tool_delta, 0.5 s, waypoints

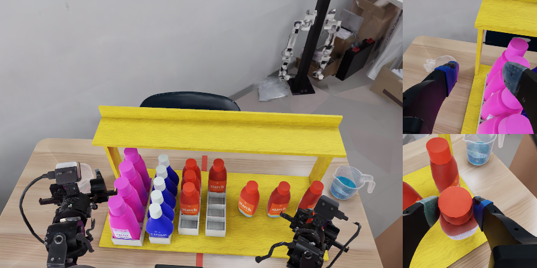R 304 751 363, 47 51 72, 84 1 -55, 33. L -284 628 416, -13 31 94, 99 -1 14, 47. Camera 940, 0 76 65, 100 0 0

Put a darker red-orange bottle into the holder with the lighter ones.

R487447422560502464467 L500500500500500500501
